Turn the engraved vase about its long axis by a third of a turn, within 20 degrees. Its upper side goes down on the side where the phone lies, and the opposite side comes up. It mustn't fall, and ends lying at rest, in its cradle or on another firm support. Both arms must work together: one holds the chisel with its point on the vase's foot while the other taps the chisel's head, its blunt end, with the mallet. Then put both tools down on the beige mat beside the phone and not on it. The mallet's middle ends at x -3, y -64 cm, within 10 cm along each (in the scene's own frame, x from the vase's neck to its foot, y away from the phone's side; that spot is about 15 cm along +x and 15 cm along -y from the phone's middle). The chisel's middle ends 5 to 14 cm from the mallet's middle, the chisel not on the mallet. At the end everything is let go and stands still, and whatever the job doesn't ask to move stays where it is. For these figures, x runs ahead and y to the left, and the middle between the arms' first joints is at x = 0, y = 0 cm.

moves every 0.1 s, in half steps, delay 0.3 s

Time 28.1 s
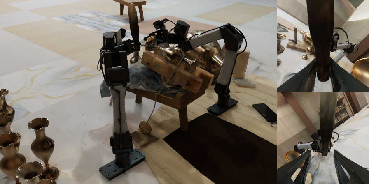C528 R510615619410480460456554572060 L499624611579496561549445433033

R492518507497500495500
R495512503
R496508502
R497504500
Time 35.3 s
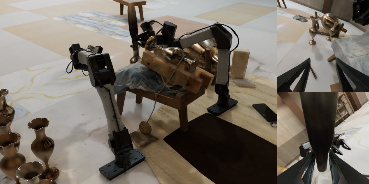C528 R493616614410482461458558569037 L456658614567538564574474438064

L480628502470510540500
L489628501469512542500
L497626497468514543500
L499600494474512533500
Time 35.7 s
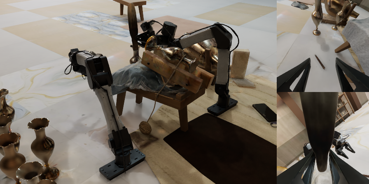C528 R493616614410482461458558569037 L451672616558557558577483439064

L499592492475510528500
L500584490477508525500
L499582492477508525500
L503570493482506516500
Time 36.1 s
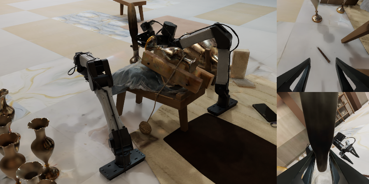C528 R493616614410482461458558569037 L451684616549573548576491436064

L510566490483506515500
L512560489484506513500
L513560487483506512500
L513548490486506512500
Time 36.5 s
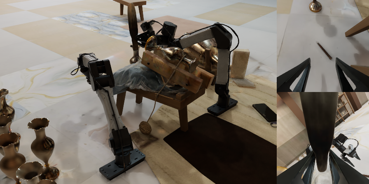C528 R493616614410482461458558569037 L451689615541580543576496435064

L511540493488504508500
L510540490488504508500
L512540492488504508500
L515538491487504510500
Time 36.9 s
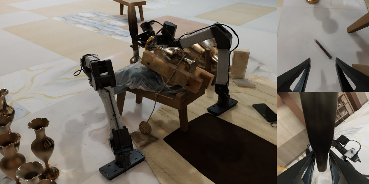C528 R493616614410482461458558569037 L453694614537585538575497434064

L513530493491504508500
L509528495492504504500
L505524494494502501500
L501516496
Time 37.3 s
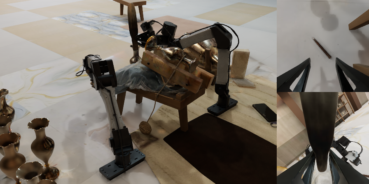C528 R493616614410482461458558569037 L455696614533588535574499433064

L501516496
L501514496
L501512496
L501512496
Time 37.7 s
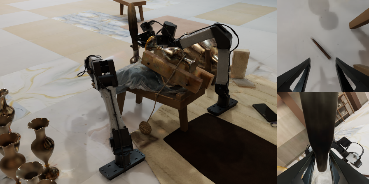C528 R493616614410482461458558569037 L455698614532588534574499433064

L501512496
L501512496
L501512496
L503512497
L503510497
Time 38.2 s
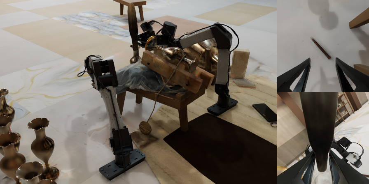C528 R493616614410482461458559569037 L455698613532588534574499432064

L501510498
L501508498
hold
hold
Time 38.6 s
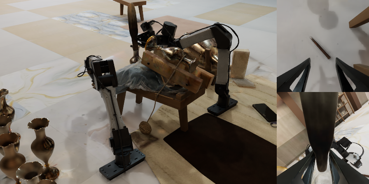C528 R493616614410482461458559569037 L455699613533589533573498432064

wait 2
L501512508500496500500
L503526515500490500500
L505540522500488500500
L508548525500486500500
L508538525500490500500
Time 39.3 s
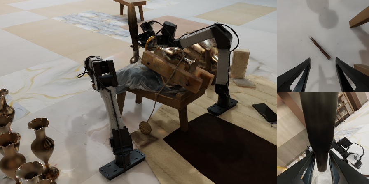C528 R493616614410482461458559569037 L455700613533589533574497433064

L507528523502490501500
L504520524504492501500
L502516522504492501500
L503514518504494501500
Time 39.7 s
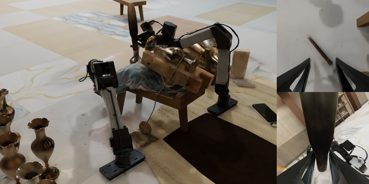C528 R493616614410482461458559569037 L457707615532589532577495436064

L503516515
L504518514
L506518515
L506520515
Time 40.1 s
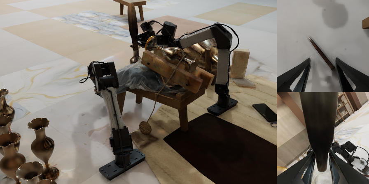C528 R493616614410482461458559569037 L457709617531589534578497437064

L506514512
L504508511
L504506508
L502504507
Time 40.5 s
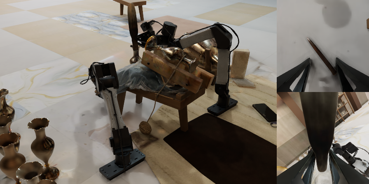C528 R493616614410482461458558569037 L458712618531589534578497438064

L502506507
L502506507
L502504504
L502504501
L500504500
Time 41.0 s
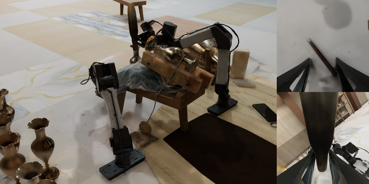C528 R493616614410482461458558569037 L458712619530589535578498438064

L501504498
L500504497
L501504498
L500504497
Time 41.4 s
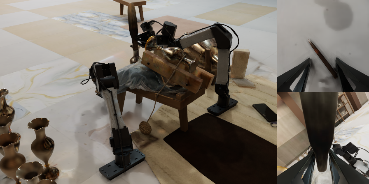C528 R493616614410482461458558569037 L458712619530589535579498439064

L500504497
L500504497
L500504497
L500504497
L501500498
L501498498
L500498497497500500460
L501498498497500500460
L503498497498500499460
L503496497498500499475
L504498495498500499487
L502498494497500497492
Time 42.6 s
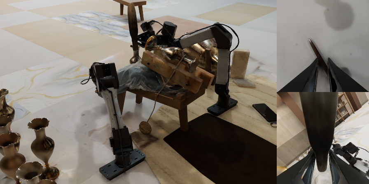C528 R493616614410482461458558569037 L458712620529589536579499439013

L504498495498500499492
L503496497498500499492
L501496498
L501496498
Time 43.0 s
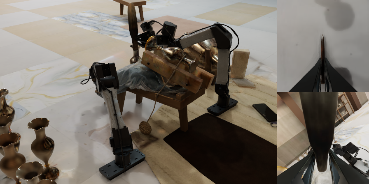C528 R493616614410482461458558569037 L458712620529589536579499439010

L501496498
hold
hold
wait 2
L499496502
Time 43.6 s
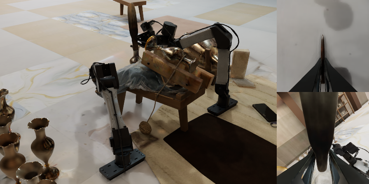C528 R493616614410482461458558569037 L458712619530589535579498439010

L497496503
L497496503
L497498503
L499498504
L499498504
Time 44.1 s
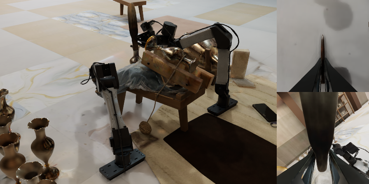C528 R493616614410482461458558569037 L458712619530589535579497439010

L493476499511508496492
L487456494520516491492
L481430498533524488492
L476404501544530484492
L472378509552532486492
L478354518561536485492
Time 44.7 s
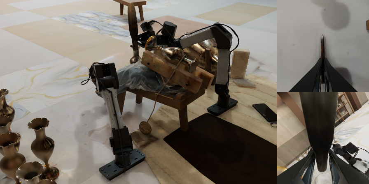C528 R493616614410482461458558569037 L458711618535587535576496435010

L491336518567538487492
L502354520556530491492
L505350517559530494492
L504344511562530493492
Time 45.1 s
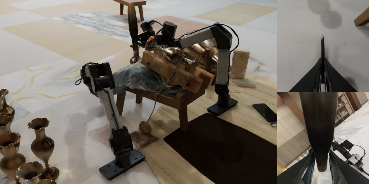C528 R493616614410482461458558569037 L453704617546577543568501426010

L503332505568534495492
L499354504557524497492
L503350497560524499492
L512346492562526499492
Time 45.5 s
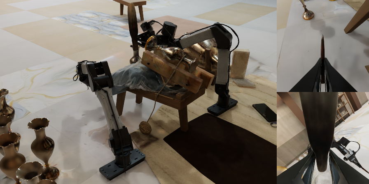C528 R493616614410482461458558569037 L453692618556566550558512420010

L519340482570530499492
L520336478574530500492
L524338473576530504492
L528342471579528507492
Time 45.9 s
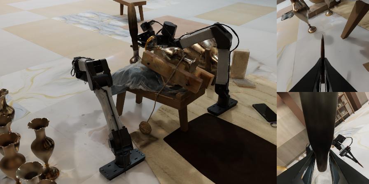C528 R493616614410482461458558569037 L454679616562555556551527418010

L533346468579526510492
L535348466579526510492
L535348466581524514492
L537350463581522514492
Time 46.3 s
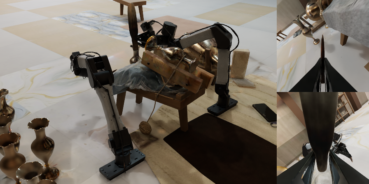C528 R493616614410482461458558569037 L458665612568540562543547423010

L541356461580520515492
L544358461581520517492
L546358462580518518492
L553362460579518520492
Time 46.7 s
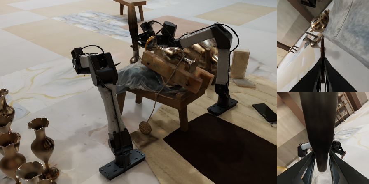C528 R493616614410482461458558569037 L463652607571525566535569436010

L558364459579518523492
L559364458578516524492
L561368456578512524492
L560372454578510524492
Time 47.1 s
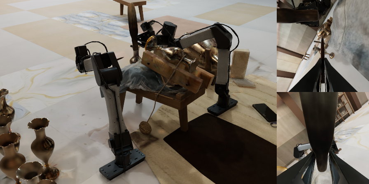C528 R493616614410482461458558569037 L469641604574509567528586457010

L562378452578508524492
L562382452578506524492
L562390452575502524492
L558394454574500523492
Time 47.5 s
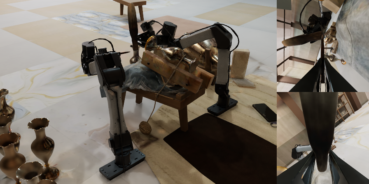C528 R493616614410482461458558569037 L477630601578496563519596482010

L547406458563496517492
L532420464556494514492
L522434469545492511492
L517442473539492508492
